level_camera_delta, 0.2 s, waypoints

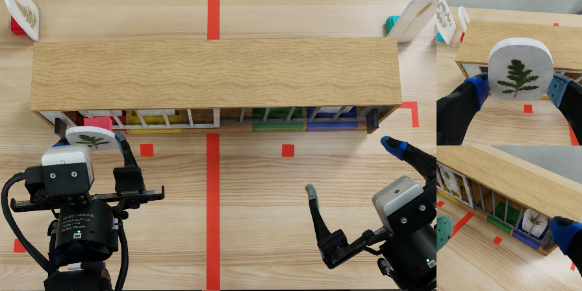R 149 613 106, -46 36 81, 85 -9 52, 94. L -148 629 140, -7 41 91, 100 -1 8, 55. Camera 822, 0 98 21, 100 0 0

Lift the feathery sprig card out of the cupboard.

L497490542502504500488
